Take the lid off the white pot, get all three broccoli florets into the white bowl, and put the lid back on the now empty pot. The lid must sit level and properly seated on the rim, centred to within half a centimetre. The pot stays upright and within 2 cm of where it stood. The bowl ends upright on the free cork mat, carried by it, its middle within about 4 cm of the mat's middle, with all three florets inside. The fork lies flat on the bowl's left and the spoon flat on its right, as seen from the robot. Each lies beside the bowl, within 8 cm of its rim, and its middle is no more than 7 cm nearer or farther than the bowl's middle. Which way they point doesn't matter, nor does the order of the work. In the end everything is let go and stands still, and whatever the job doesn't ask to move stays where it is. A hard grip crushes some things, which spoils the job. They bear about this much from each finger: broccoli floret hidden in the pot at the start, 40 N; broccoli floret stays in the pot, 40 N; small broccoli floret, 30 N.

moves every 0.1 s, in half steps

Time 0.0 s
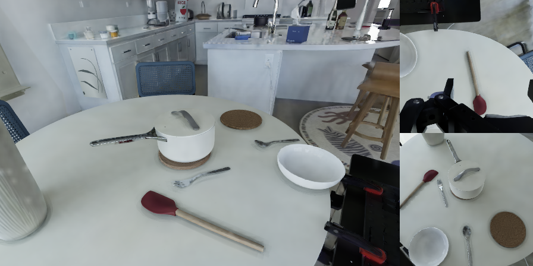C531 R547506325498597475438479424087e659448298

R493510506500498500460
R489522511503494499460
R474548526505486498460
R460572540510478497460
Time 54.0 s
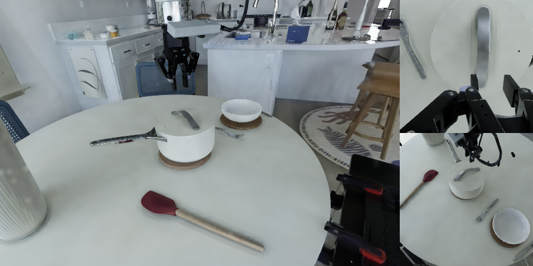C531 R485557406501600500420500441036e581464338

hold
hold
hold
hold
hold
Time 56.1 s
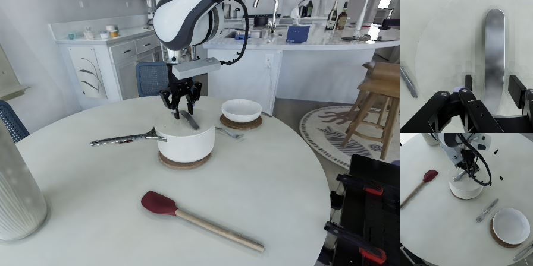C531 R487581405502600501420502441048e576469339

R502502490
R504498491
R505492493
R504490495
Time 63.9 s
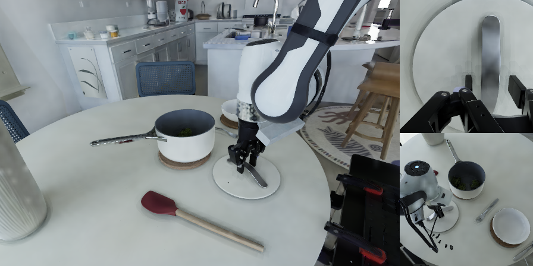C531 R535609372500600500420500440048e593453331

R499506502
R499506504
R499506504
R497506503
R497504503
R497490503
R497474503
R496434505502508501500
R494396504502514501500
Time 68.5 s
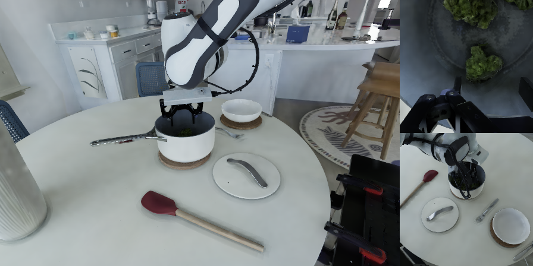C531 R484596415496598520403500478071e571476339

R500598517508484501500
R496584516506488500500
R490558513506488502500
R487540512506490502500
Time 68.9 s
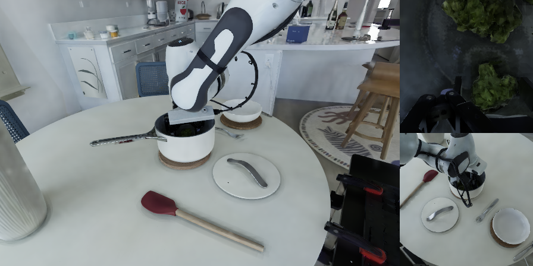C531 R486609416496598521403501476071e567482342

R487518510505490504500
R488506508503490503500
R491500507503490503500
R491496505503490503500
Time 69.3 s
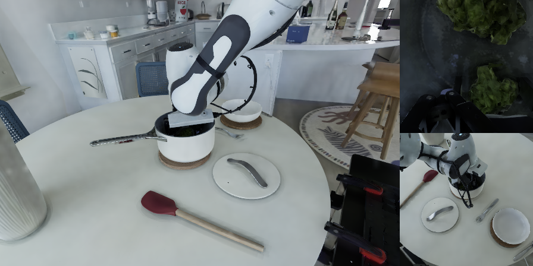C531 R485611417496598522403501476071e566484343

R492496503504490501500
R492498503504490501500
R495498502504492501500
hold
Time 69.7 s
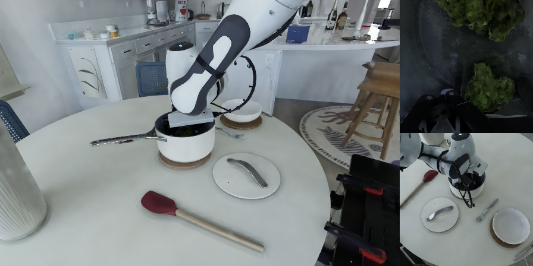C531 R484611417494597522404500472071e566484343

hold
hold
R504500500
R503500497
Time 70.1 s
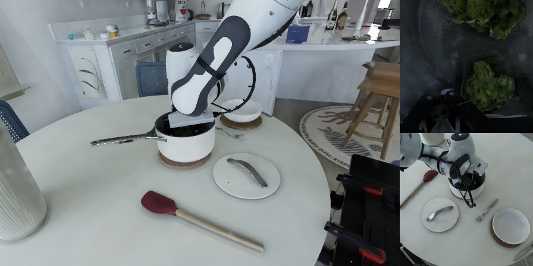C531 R484611418494597523404501471071e566485343

R503500497
R503500497
R503500497
R503500497
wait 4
R501496498500502500460
R501496498500502500460
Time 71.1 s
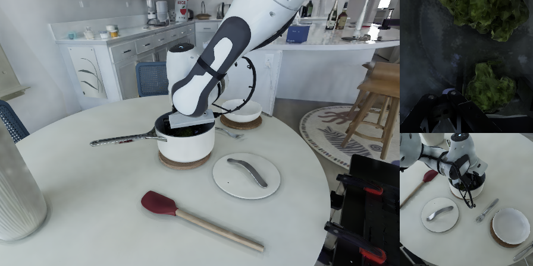C531 R484611418494597523404501471063e566485343

R501496498500502500460
R503498499500502500460
R503500499500502500460
R503500497500502500460
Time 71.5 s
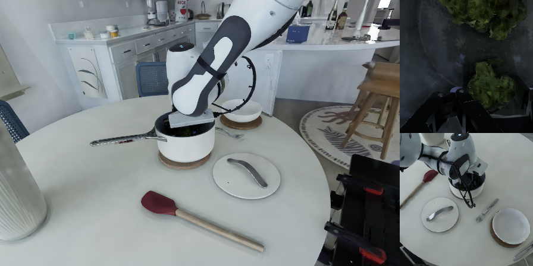C531 R484611418493597523404500471053e566484343

R503500497500502500460
hold
hold
hold
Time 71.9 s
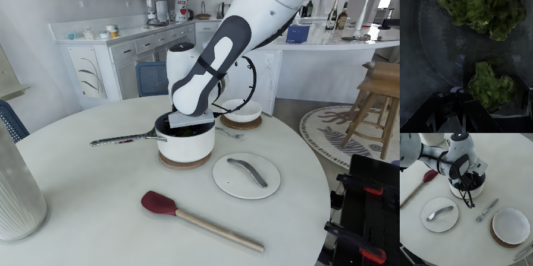C531 R484611418493597523404500472053e566484343

hold
R501486496
R502474494
R504440489
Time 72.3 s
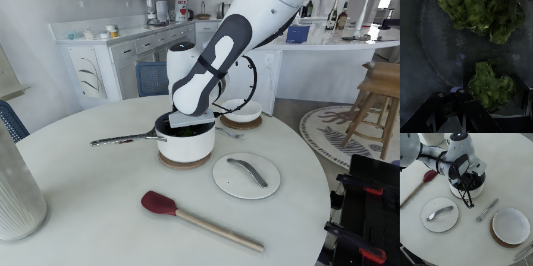C531 R484610417493597523404500472053e567483342

R506408485
R509368478
R514342469
R534344485
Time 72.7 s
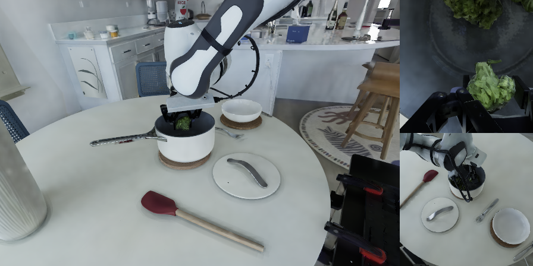C531 R484594415492597524404499472053e572474338

R552356504
R588396550
R614430588
R630462618497496497490
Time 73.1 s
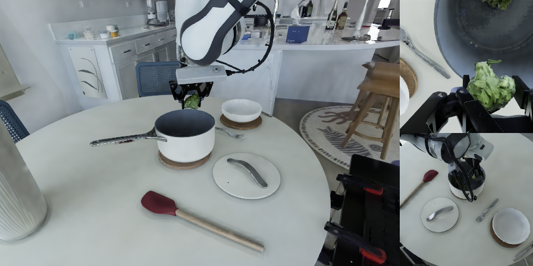C531 R495578421493597524403500474053e581464338

R634482633497496497490
R629490637496494499490
R618492637497494501490
R610492636499494504490
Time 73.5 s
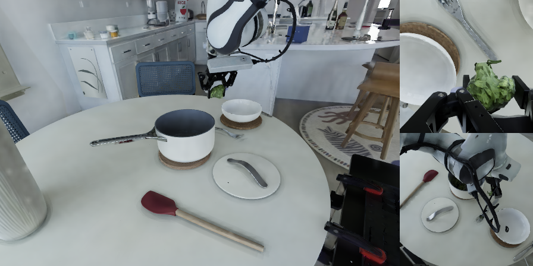C531 R517577442496597524403503474053e588462345

R604494638499494504490
R600510639500494504490
R596526643500494504490
R572570632500494504490
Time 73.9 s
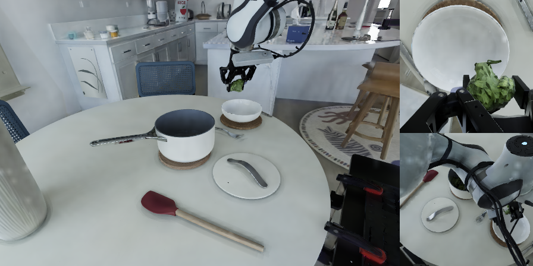C531 R535578457496597523403502474053e593462352

R553608620500494504490
R518632589500494504490
R494642564502494505490
R475620546502494505490
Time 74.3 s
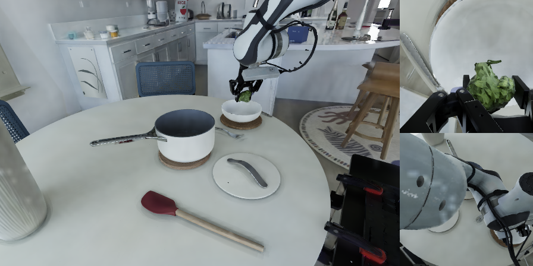C531 R546596468496597522403502474053e591472362

R470592538502494505490
R471562536502494505490
R475540535502494505490
R479522537502496505490
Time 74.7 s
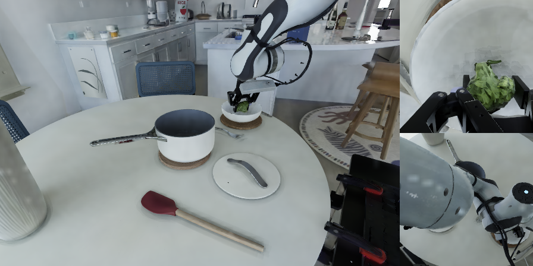C531 R544606468496597522404502473053e588478366

R482512534502496505490
R482506534502496505490
R483504532502496505490
R484506530502496505490
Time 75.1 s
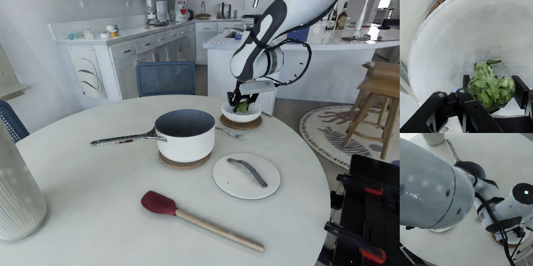C531 R544606469496597522404502473053e588479367

R484506530502496505490
R484506528
R487502523
R490500515
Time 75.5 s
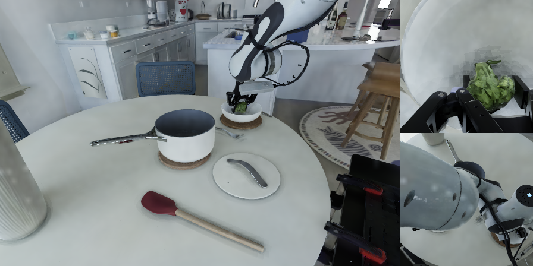C531 R543608472494597523404501472053e588481368

R493496506
R496496500
R499496497
R501498496
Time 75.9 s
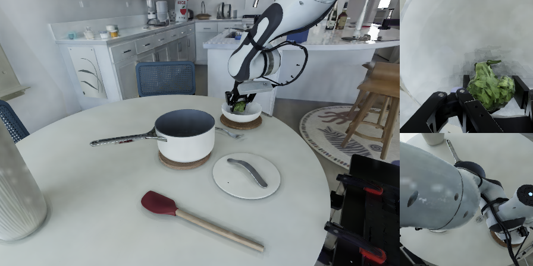C531 R542607473493597523404500472053e588482369

R502498494
R502498494
R502498494
R502498494
R504498495
R504498495
R502498494
R502498494498500499515
R504498495498500499515
R502498494498500499515
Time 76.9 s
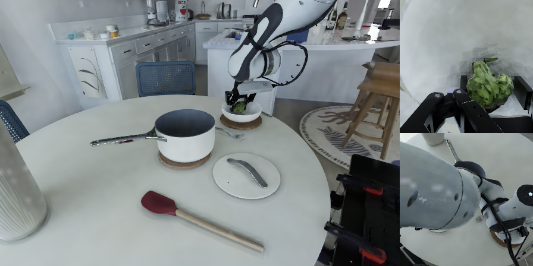C531 R542607473493597524404500472062e588482369

R502498494498500499509
R502498494
R502498494
R502498494
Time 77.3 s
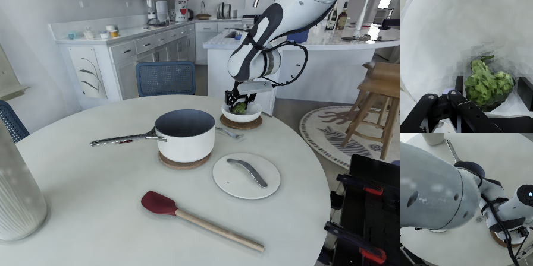C531 R542607473493597523404500472067e588482369

R501498496
R501498496
hold
hold
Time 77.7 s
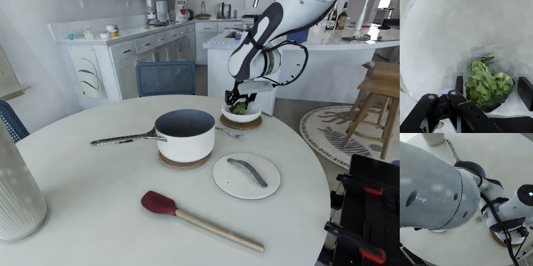C531 R542607473493597523404500472067e588482369

R500486500
R500472500
R500440500
R501412498501496498500
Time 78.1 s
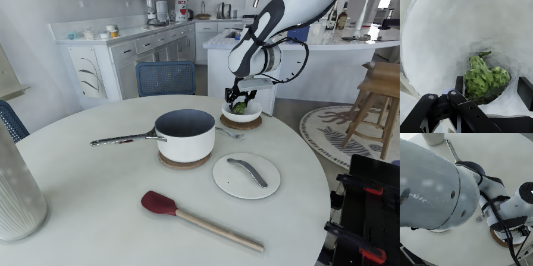C531 R541603473493597522404499472067e589479367

R484396474499486497500
R466392450497476497500
R441408414494460493500
R422424387492450493500
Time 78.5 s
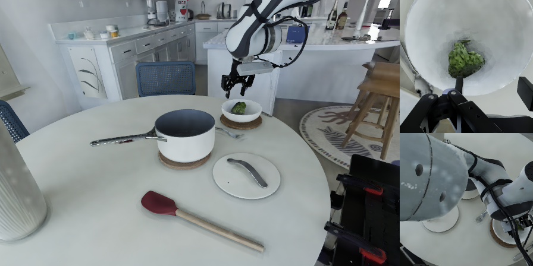C531 R535588466491598519408499460067e591471361

R413442373492440493500
R409450371491434490500
R414454375492430488500
R415454383494428489500
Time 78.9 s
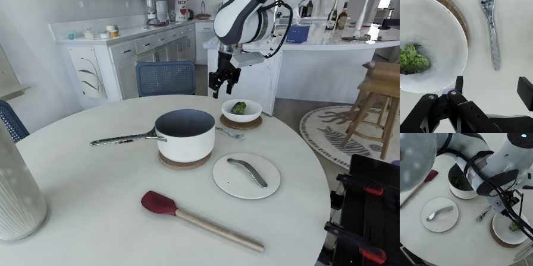C531 R521580447489599510423499436067e592465355

R414452386494428487500
R415452389496428488500
R410452391497428486500
R406450396499430487500
